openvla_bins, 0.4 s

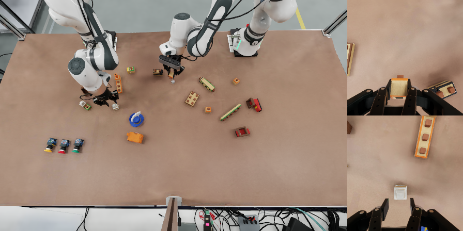R -372 -75 941, 2 35 94, 92 -37 12, 46. L -14 -253 987, -16 55 82, -91 -40 9, 32. Camera 928, -2 -33 -94

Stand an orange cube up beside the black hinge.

128 128 128 128 128 128 131 85 141 134 93 117 136 1
